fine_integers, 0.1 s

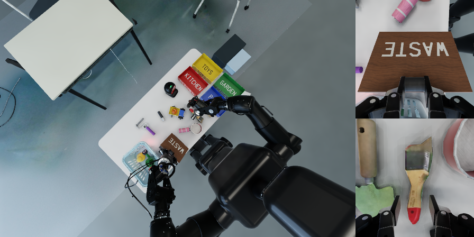R 375 -136 51, 0 -1 -100, -7 100 -1, 46. L 312 203 215, 2 -26 -97, -100 -4 -1, 29. Camera 385 66 1047, 7 -7 -100, -71 -71 0
37540,-13644,5087,1072,-31372,89,4592,31179,20276,21517,21220,-20503,2876,2861

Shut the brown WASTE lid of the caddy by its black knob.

37541,-13650,5087,1082,-31370,88,4646,30994,22232,19454,21170,-20498,2874,0
